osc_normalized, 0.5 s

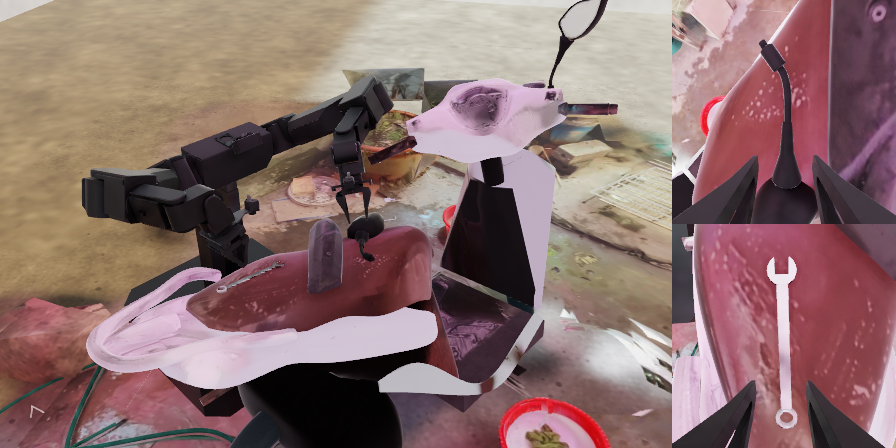R 592 -324 924, 20 25 -95, 98 -5 19, 40. L 643 14 903, 48 -23 -85, -68 -70 -20, 42. Base. Camera 1513 -923 1757, -59 58 -56, 70 71 0

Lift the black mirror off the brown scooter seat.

[0.003, 0.017, 0.006, -0.003, 0.000, 0.004, 0.21, 0.037, -0.001, -0.089, -0.003, -0.012, -0.007, 0.16, 0.000, 0.000, 0.000]
